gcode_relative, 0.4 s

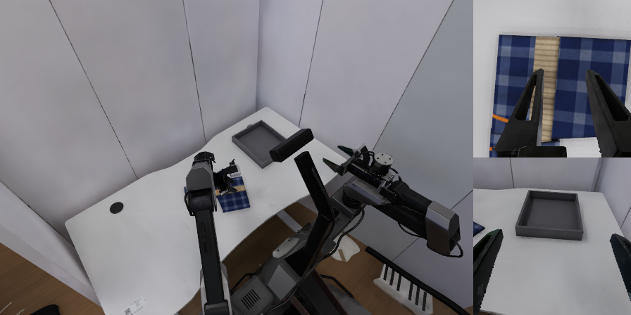R 129 -327 247, 100 3 -8, 3 -100 0, 92. L 352 -5 83, -16 -64 -75, -92 38 -13, 35. Camera -181 390 1019, 52 -41 -75, -63 -78 -2

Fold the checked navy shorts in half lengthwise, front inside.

T2 G91 G1 X1.3 Y-10.0 Z-2.9 A0.8 B-0.1 C-3.3 S34.8
